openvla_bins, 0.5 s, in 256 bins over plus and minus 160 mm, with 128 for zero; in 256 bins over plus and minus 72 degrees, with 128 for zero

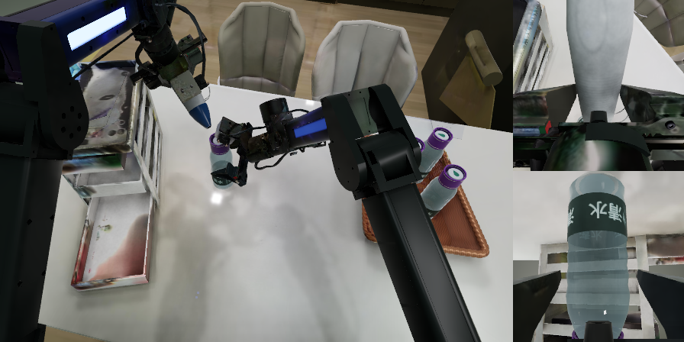R -91 -25 767, -86 23 46, -11 79 -61, 77. L -172 -209 704, 5 20 98, 85 -52 6, 54. Camera 693, 3 -60 -80

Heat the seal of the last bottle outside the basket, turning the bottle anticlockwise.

128 127 128 128 128 128 238 128 128 128 128 128 128 42
